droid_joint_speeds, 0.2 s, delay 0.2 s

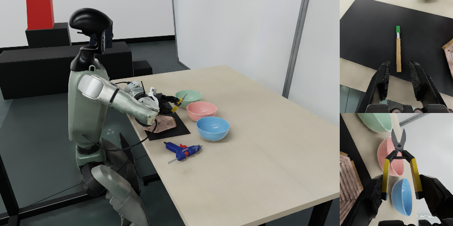R joints -66 -34 74 -31 60 73 -72, 318 -13 97, 94 22 -25, 31 -30 90, 56. L joints 7 34 -26 -56 -67 34 88, 199 154 34, 71 26 -65, 35 -94 0, 30. Camera 7 -1029 628, 24 85 -47, 96 -28 -1

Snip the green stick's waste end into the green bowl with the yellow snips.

[0.00, 0.00, 0.00, 0.00, 0.00, 0.00, 0.00, 0.35, 0.15, -0.21, 0.09, 0.09, 0.27, 0.14, -0.26, 0.64]
